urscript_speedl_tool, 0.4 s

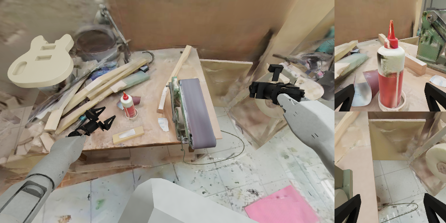R 417 574 485, 5 65 76, 100 1 -7, 78. L -331 796 490, 66 1 75, 75 1 -66, 89. Base. Head 24 58. Camera 969, 0 85 53, 100 0 0

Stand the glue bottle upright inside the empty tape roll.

speedl(in_tool([0.000, 0.000, 0.000, 0.00, 0.00, 0.00]), a=5) # right
rq_move(29) # right
speedl(in_tool([0.002, 0.007, 0.007, -0.01, 0.01, 0.00]), a=5) # left
rq_move(0) # left
set_base([0.000, 0.000, 0.000])
set_head([0.00, 0.00])
